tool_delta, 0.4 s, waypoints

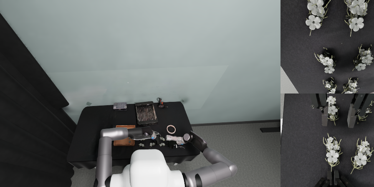R 249 1262 408, -64 77 5, 9 1 100, 4. L 170 1201 418, 41 91 -3, 9 0 100, 30. Camera 1277, -1 76 65, 100 1 0

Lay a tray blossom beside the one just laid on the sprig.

R500500500500500500496 L638519429500507501501
